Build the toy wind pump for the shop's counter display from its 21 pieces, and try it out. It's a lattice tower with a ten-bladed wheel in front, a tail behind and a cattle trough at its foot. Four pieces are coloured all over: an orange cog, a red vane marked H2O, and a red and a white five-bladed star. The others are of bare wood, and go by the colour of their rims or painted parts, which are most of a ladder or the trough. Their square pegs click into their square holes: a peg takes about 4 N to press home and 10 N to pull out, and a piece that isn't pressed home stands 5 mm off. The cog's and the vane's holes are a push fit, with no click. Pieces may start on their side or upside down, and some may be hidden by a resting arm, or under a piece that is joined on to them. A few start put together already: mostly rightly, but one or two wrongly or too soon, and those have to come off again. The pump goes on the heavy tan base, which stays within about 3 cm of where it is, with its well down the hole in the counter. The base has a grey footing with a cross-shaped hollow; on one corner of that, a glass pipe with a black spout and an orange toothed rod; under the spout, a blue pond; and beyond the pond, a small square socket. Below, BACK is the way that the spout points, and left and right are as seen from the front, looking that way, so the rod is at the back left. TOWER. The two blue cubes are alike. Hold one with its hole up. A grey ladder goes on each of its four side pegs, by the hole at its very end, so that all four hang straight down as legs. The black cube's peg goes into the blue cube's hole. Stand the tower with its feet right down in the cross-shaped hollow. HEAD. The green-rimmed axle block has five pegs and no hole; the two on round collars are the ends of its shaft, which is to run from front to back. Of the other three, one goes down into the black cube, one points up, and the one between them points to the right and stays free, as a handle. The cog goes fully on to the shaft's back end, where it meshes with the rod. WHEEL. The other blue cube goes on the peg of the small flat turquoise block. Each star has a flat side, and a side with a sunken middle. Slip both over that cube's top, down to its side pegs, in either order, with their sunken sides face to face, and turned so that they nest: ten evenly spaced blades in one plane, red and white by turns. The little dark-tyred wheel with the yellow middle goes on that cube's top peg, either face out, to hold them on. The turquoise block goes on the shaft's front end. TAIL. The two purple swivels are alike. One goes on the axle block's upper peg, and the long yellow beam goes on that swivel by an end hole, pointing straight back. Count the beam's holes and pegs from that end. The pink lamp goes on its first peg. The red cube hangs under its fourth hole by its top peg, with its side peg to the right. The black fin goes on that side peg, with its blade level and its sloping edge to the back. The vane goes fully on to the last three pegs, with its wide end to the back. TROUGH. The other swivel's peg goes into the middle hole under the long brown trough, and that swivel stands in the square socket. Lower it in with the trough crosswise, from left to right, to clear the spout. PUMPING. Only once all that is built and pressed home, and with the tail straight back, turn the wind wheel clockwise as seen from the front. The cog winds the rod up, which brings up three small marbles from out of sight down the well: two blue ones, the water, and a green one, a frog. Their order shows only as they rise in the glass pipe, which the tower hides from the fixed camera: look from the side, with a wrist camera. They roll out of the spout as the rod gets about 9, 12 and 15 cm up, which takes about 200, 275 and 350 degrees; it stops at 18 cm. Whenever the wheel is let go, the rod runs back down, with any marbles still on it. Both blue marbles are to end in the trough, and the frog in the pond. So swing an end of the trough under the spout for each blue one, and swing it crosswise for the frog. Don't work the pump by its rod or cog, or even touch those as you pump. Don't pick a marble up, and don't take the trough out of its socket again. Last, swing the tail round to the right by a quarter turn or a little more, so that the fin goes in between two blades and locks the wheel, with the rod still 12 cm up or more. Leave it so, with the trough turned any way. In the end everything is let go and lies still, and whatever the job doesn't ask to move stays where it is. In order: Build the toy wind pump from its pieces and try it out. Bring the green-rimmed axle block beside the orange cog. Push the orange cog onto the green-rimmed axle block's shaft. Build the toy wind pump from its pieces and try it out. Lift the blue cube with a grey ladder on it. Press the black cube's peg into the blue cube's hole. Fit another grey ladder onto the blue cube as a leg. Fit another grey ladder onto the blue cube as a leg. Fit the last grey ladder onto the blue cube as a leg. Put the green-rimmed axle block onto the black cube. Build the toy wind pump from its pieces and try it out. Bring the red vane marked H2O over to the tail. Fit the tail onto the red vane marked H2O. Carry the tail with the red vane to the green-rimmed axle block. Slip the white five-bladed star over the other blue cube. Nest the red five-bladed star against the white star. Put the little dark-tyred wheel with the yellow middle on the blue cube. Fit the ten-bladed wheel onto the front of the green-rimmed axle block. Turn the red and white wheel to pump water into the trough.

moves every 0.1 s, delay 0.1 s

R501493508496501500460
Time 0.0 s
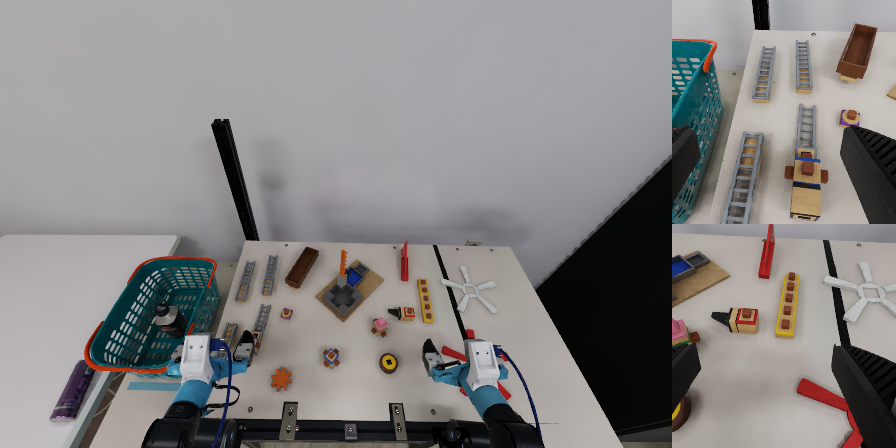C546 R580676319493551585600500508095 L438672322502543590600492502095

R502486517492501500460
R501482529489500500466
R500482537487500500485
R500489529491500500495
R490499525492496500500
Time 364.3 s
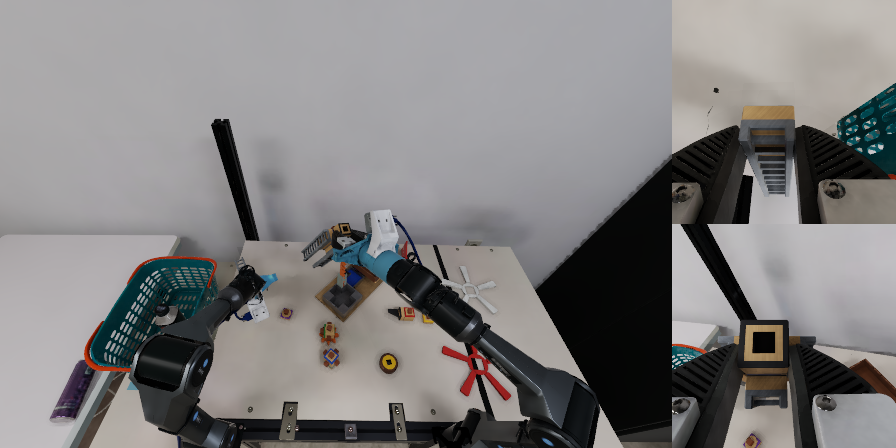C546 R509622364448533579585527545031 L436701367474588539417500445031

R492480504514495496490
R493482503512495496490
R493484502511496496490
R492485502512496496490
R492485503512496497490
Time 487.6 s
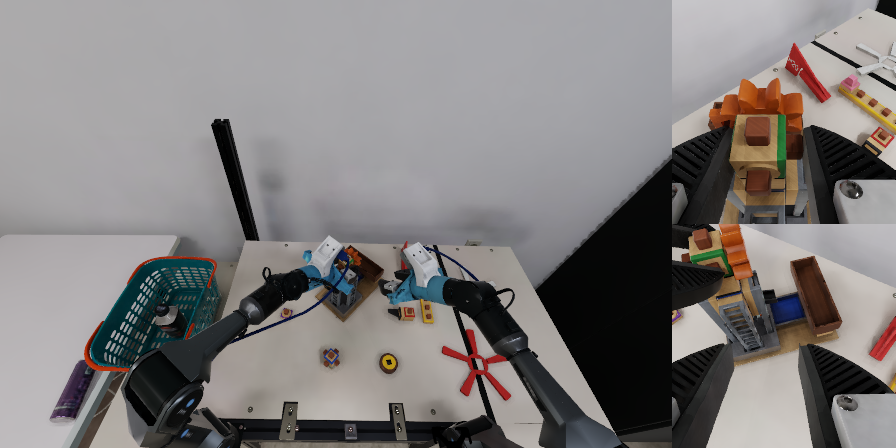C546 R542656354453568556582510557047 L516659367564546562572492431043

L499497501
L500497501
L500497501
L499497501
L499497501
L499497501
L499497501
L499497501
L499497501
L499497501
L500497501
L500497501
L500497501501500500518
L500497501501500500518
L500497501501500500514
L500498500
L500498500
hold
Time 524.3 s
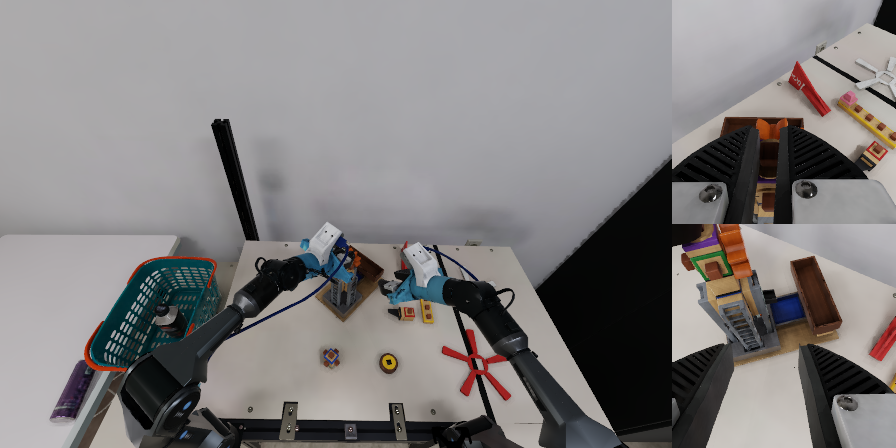C546 R542656354453568556582510557047 L515649368564545563573492432013

L499489502503500499490
L500489502503500498490
L500489502503500499490
L499489503503499498490
L499489503503499498490
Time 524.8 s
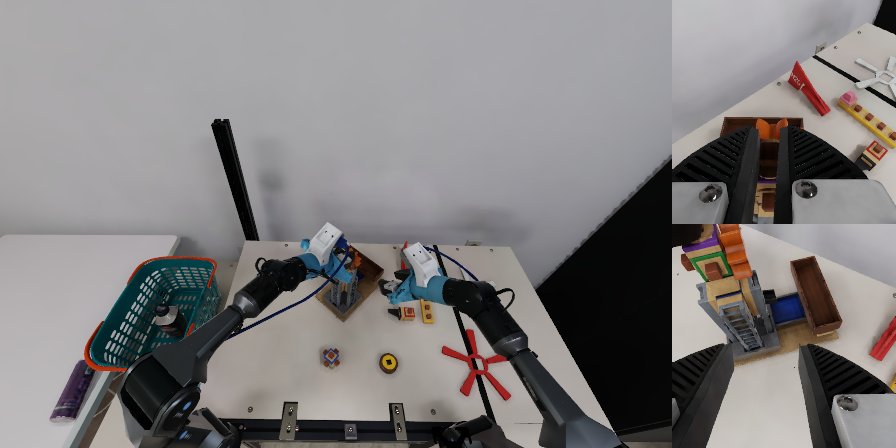C546 R542656354453568556582510557047 L515649368564545563573492432013

L499489503503499499518
L499489503503500499518
L499490502502500498513
L500494501
L500497501
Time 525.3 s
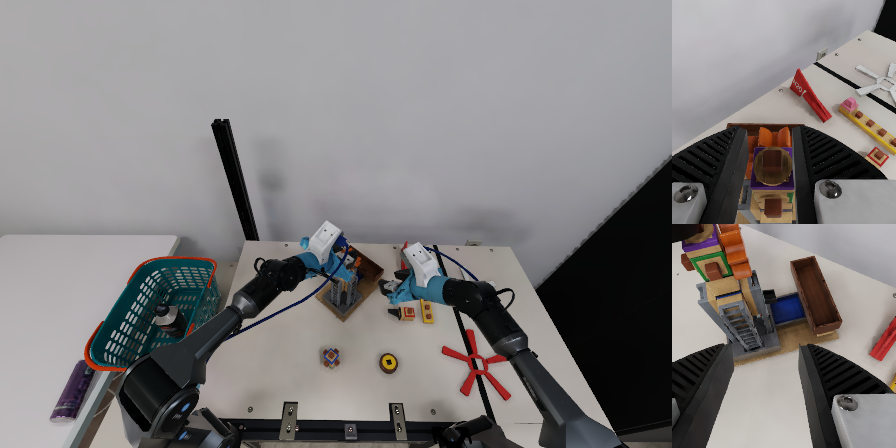C546 R542656354453568556582510557047 L516646368564542564573493432029

L500498500
L500498501
R509512506496504498500 L495494495
R517523512493508496500 L489490489
R525531516490511495500 L486489485
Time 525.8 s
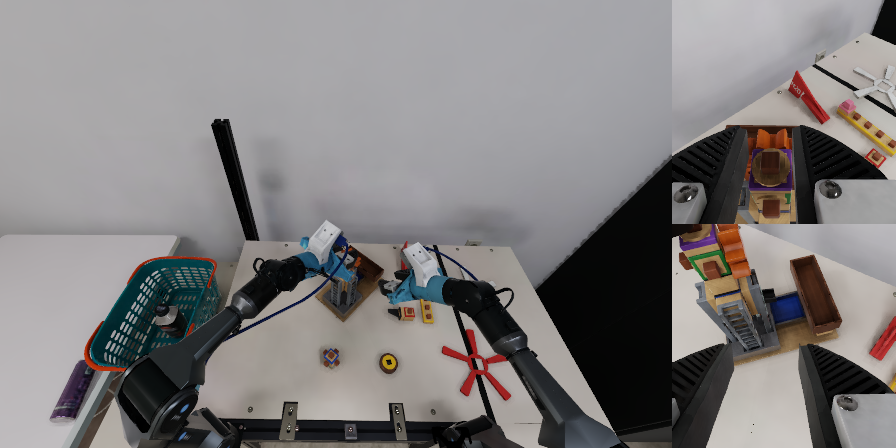C546 R543658355455570555583511554047 L515643368565540565573493432029

R529534517488513495500 L485495483
R529532515489513495500 L486501483497500503500
R529532513489513495500 L490505488497500503500
R531531511489513495500 L493507492496500502500
R531530510489512495500 L495508494496501502500
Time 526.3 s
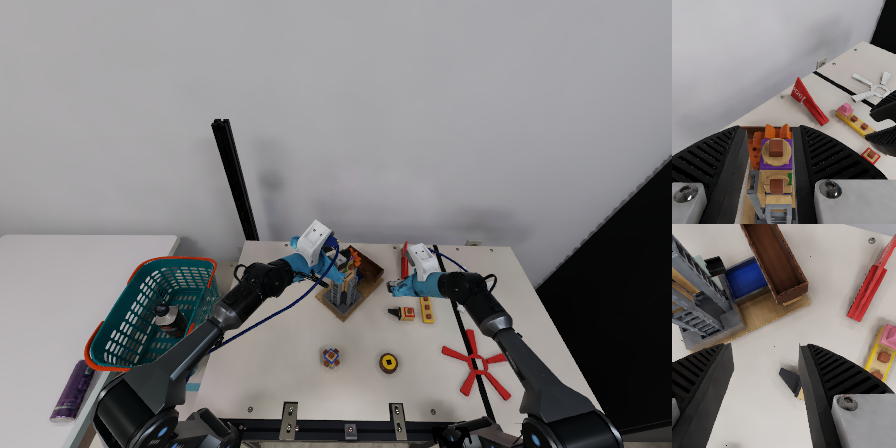C546 R554672360469581550592513537047 L510638363565539566573494432029

R532530508489512495500 L497510495496501502500
R533531507489513494500 L498509496496501502500
R533530506489512494500 L499509497497501502500
R534530504489513495500 L499509497497501502500
R535529503489513495500 L499508497497501502500
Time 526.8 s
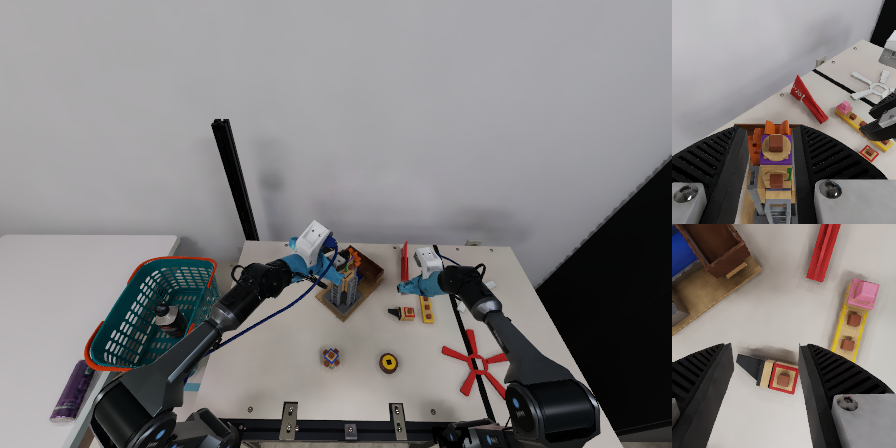C546 R567685363482590541598511518047 L510639362565539565573493432029

R533528501490512495500 L499508497497501502500
R523519500493509496500 L499508497497501502500
R521515499494507496500 L499508497497501502500
R520514498494507497500 L499508497497501502500
R520514498494507497500 L499507498
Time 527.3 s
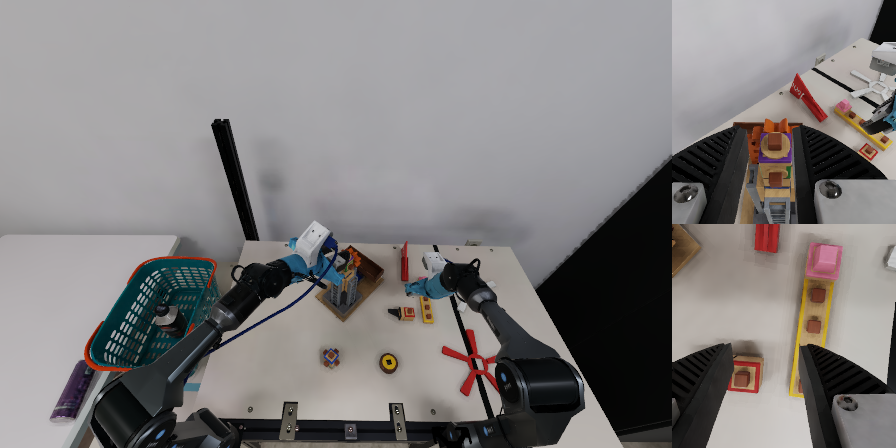C546 R576693363491594533600508505047 L510639362565541564573493432029

R518513497495506497500 L499505499
R515511498496505497500 L499503500
R513509498496504497500 L499502500
R512508498496504498500 L500502500
R509505498497503498500
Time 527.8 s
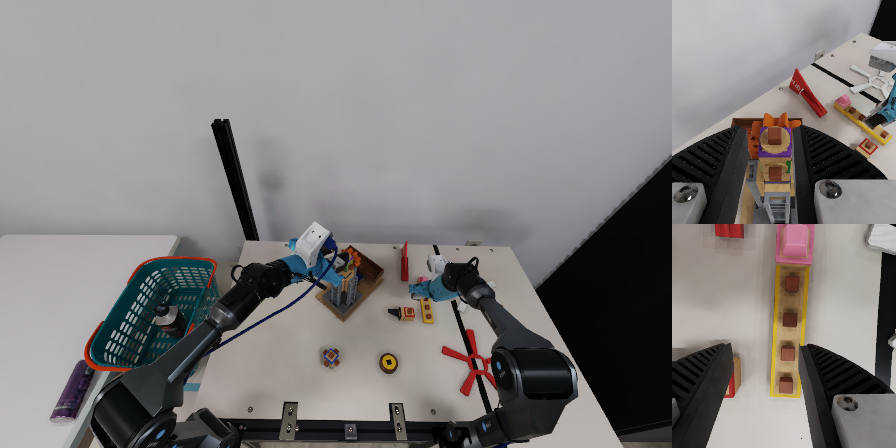C546 R581698362495596528600506499047 L509640362564542564572493431029

R509504498498503498500
R510505498498503498500
R511506497497503498500
R509505497497502499500
R506504498
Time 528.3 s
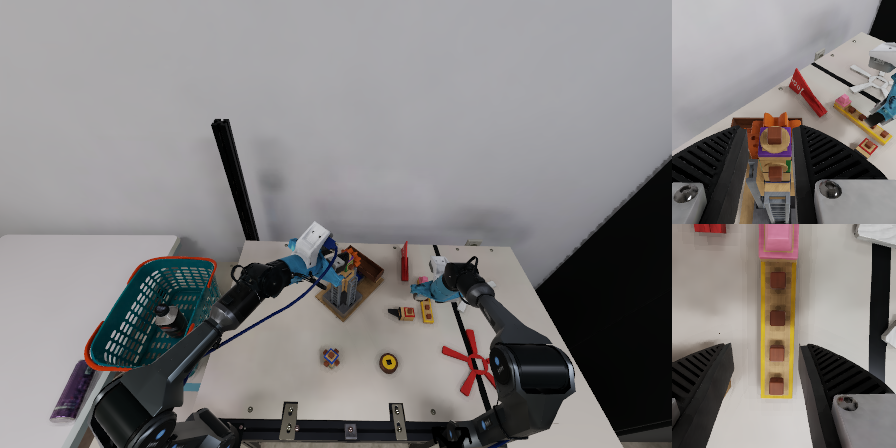C546 R583699362497596526600505495047 L509640362564542564572493431029

R505502498
R503501498
R503501498
R503501498
R503501498
R503501498
R503501498
R503500498
R502500499
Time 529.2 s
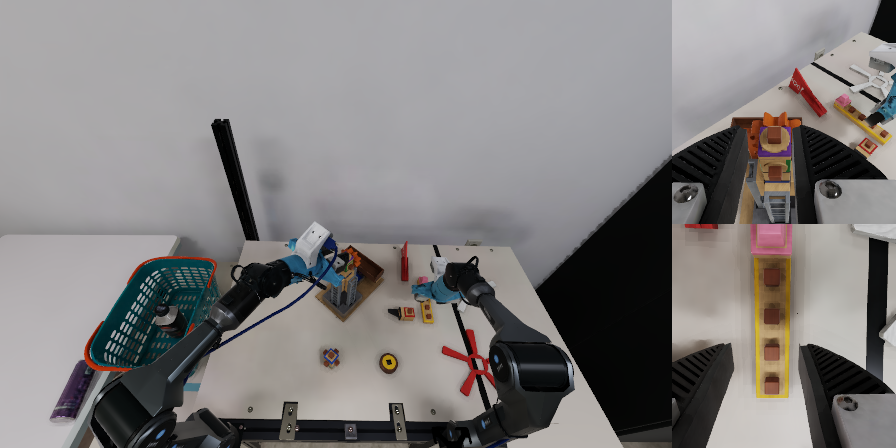C546 R584700362497597525600505494047 L509640362564542564572493431029

hold
hold
R502508501
R502516503
R502514503
R502516503501500499500
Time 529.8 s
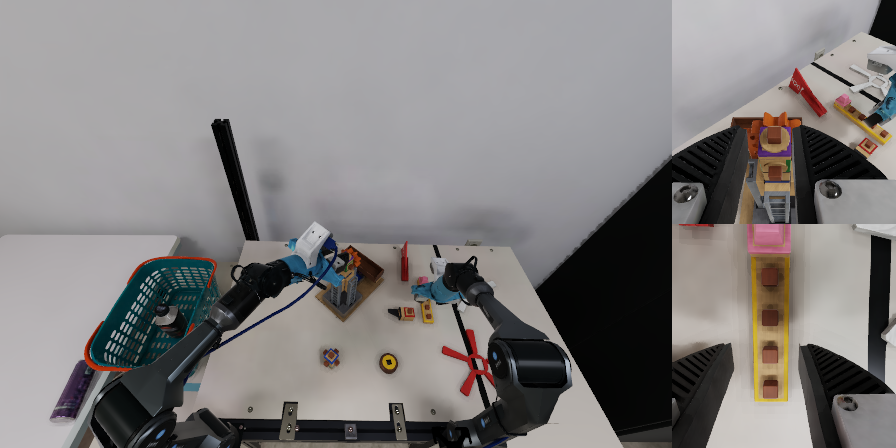C546 R584703362497597524600505494047 L509640362564542564572493431029

R502516503
R502516503
R501513502
R501511502
R501511502
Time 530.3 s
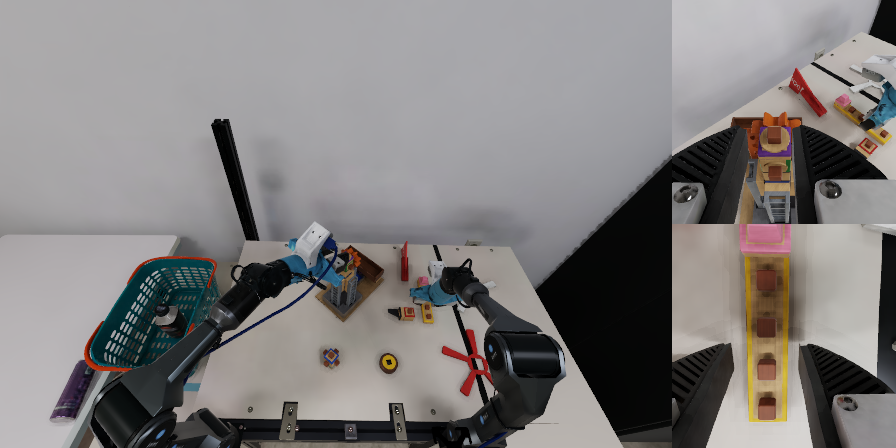C546 R585707363498597525600504495047 L509640362564542564572493431029

R501511502
R501511501
R501509501
R501507500
R501505500
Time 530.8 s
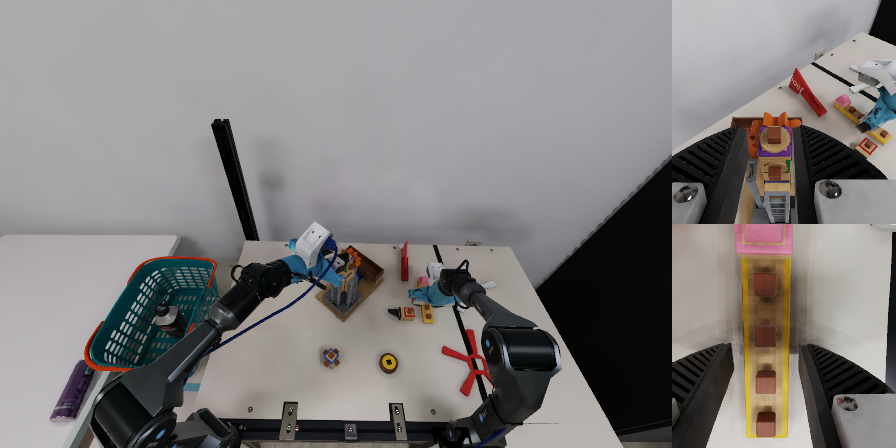C546 R585710364498597525600504495047 L509640362564542564572493431029

R501504499
R501503499
R501503499
R501503499
R501503499
R501502499
R501502499
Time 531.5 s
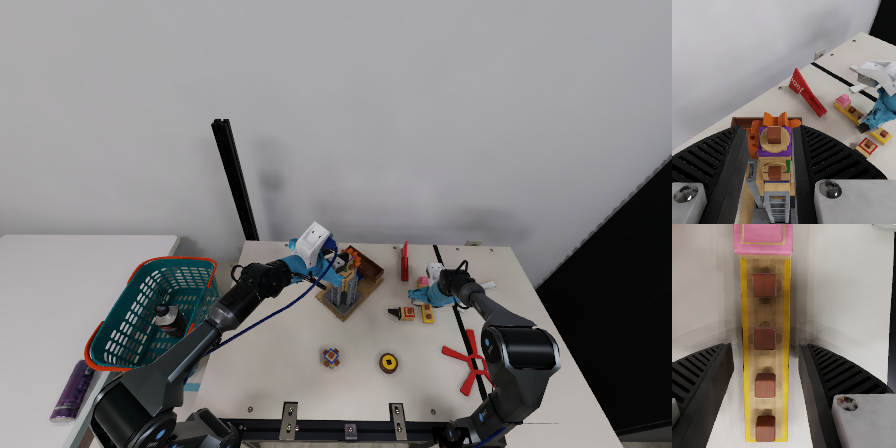C546 R585711364498597525600504495047 L509640362564542564572493431029

hold
hold
R500501499500500500460
R500501499500500500460
R500500499500500500467
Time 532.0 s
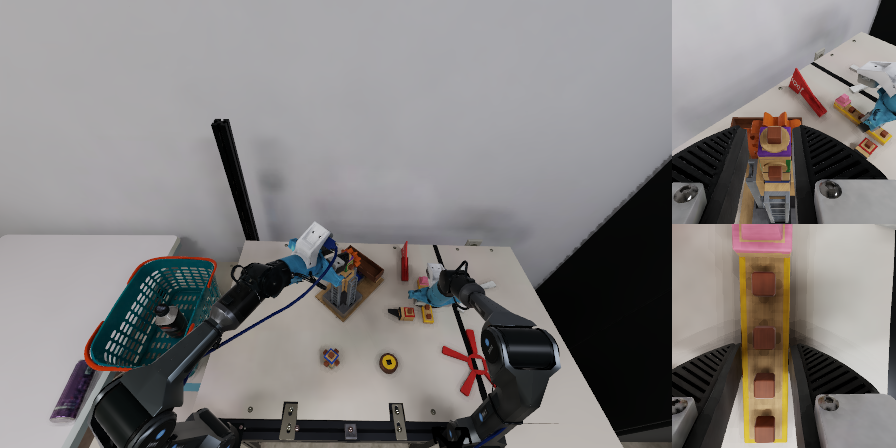C546 R585711364498597525600504495031 L509640362564542564572493431029

R500500500500500500469
R500500500500500500469
R500500499500500500469
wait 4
R500491500
R500483500
R497470497
R494459497502499499490
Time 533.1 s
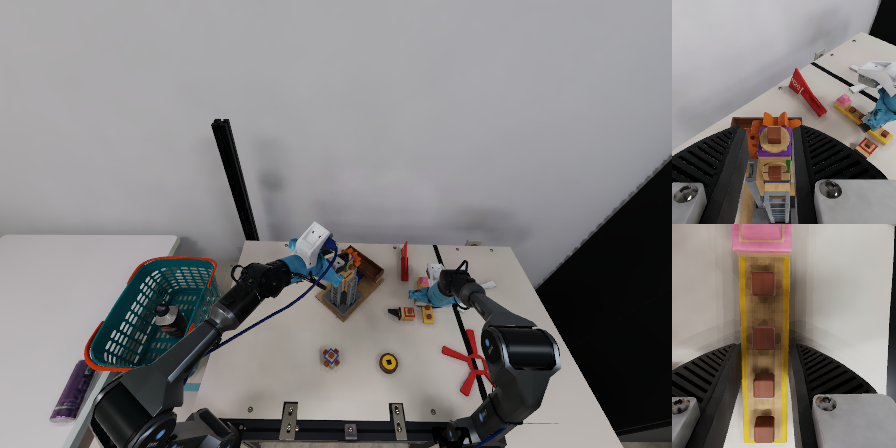C546 R585709363498597523600504494031 L509640362564542564572493431029

R480452492505496499490
R467451487507493499490
R461463485505493499490
R465477485502496500490
R472487487
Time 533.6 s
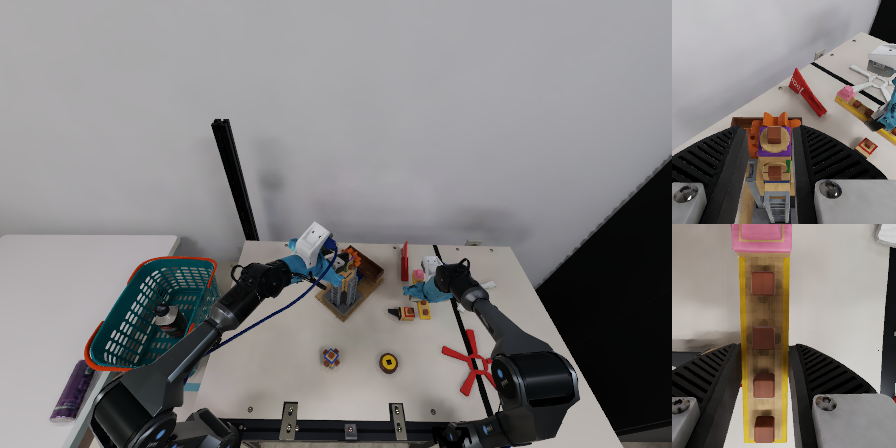C546 R574695359498596529600502501031 L509640362564542564572493431029

R478490490
R482491492500499501490
R488491495
R490492495
R490493495500500501490
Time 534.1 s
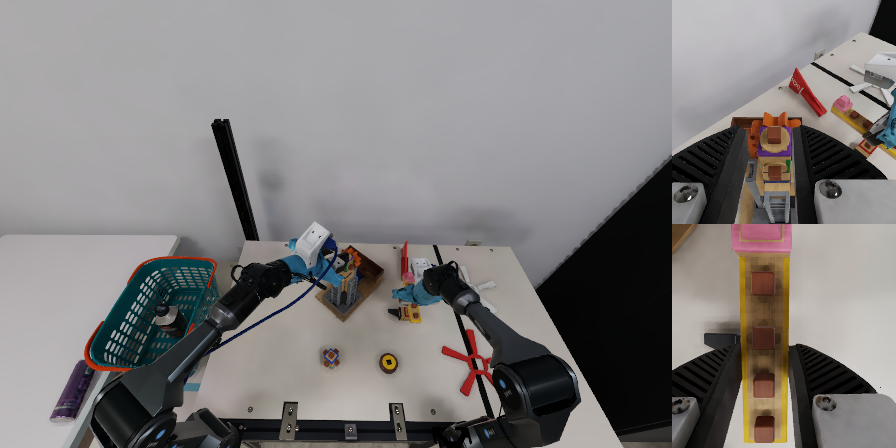C546 R567694356497596527600503502031 L509640362564542564572493431029

R490494495499501501490
R490495495
R490495496499501501490
R490495497
R492494498
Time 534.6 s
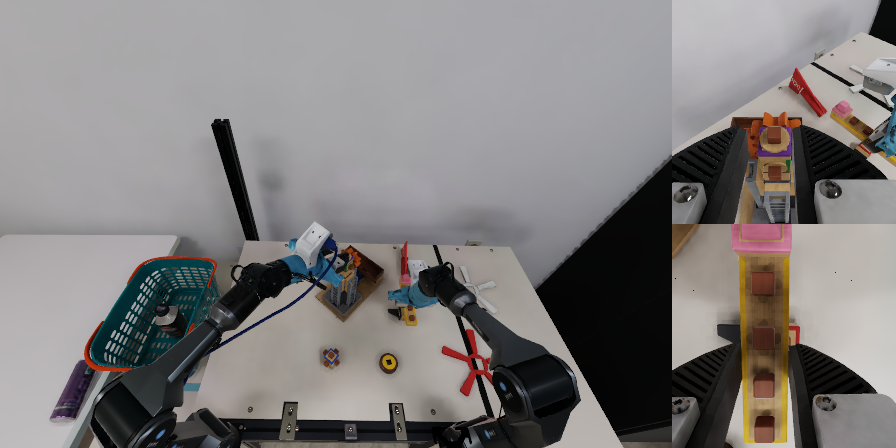C546 R564694354496597525600504500031 L509640362564542564572493431029

R494494499
R496494500
R498494501
R498494501
R498494501
R498494501
R498494501
R498495501
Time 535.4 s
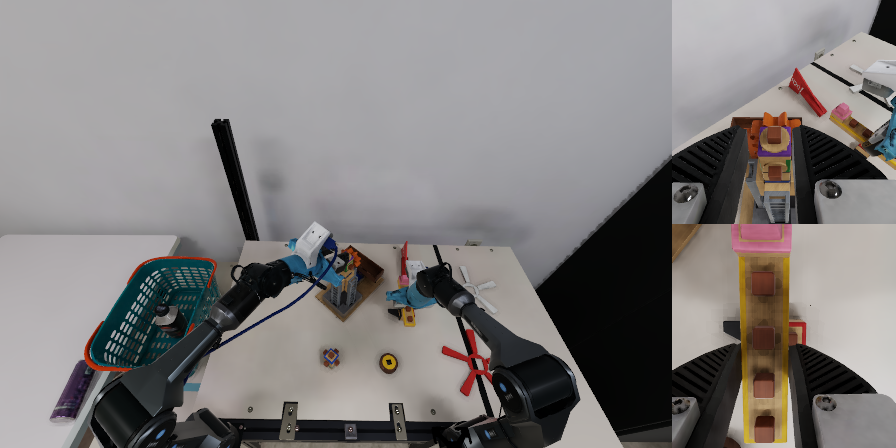C546 R563694354496597525600504500031 L509640362564542564572493431029

R498496501
R499497501
R500497501
R500497501
R500497501
R500497501
R500497501
R500498500
R500498500
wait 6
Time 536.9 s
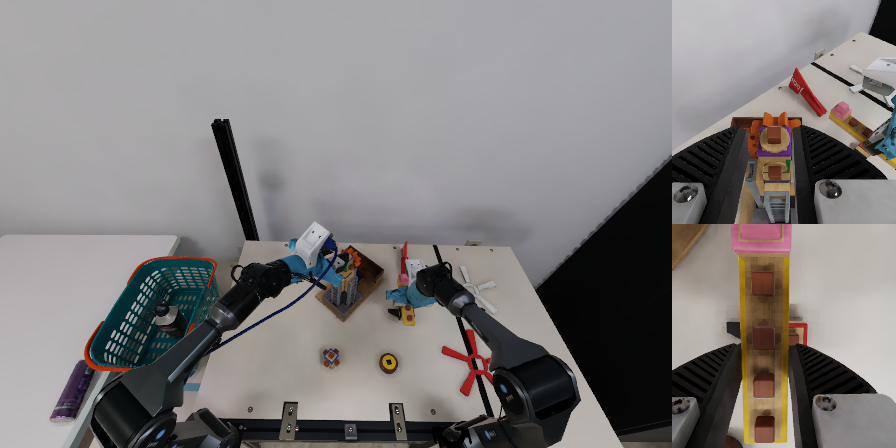C546 R563693354496597525600504500031 L509640362564542564572493431029

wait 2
R504504504499501501490
R508508508
R510510510
R509513511500501500490
R507512511
R505512509
R504511506
